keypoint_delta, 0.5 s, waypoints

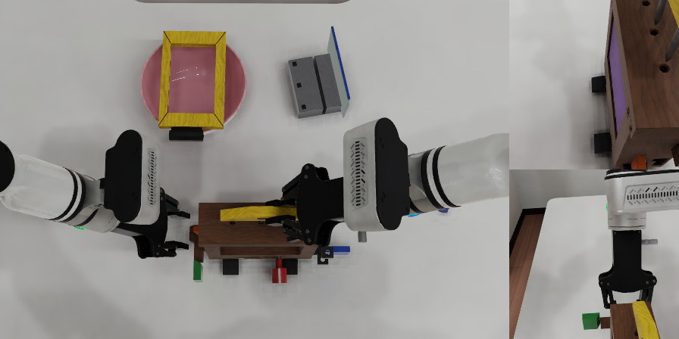R 26 756 158, -71 70 0, -1 0 100, 12. L -102 888 162, 50 87 -1, -1 -1 -100, 34. Camera 950, 0 96 27, 100 0 0

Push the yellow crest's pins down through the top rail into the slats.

R500506498498499512499499488 L500500500500500496500500505
